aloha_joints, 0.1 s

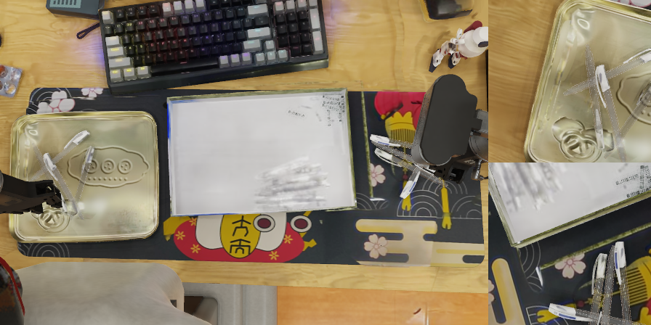R joints 5 67 -87 -82 -111 -95 101, 220 -478 69, -3 2 -100, 96 -28 -3, 26. L joints -52 -88 127 122 -80 -100 -107, 148 125 93, -17 -6 -98, 29 -96 1, 24. Camera 149 -202 714, 10 4 -99, 0 -100 -4
[-0.899, -1.533, 2.209, 2.137, -1.394, -1.751, -1.876, 0.38, 0.088, 1.167, -1.520, -1.435, -1.938, -1.667, 1.759, 0.43]

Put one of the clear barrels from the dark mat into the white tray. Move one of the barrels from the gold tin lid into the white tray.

[-0.872, -1.541, 2.219, 2.121, -1.368, -1.735, -1.902, 0.37, 0.121, 1.175, -1.539, -1.390, -1.942, -1.656, 1.696, 0.42]
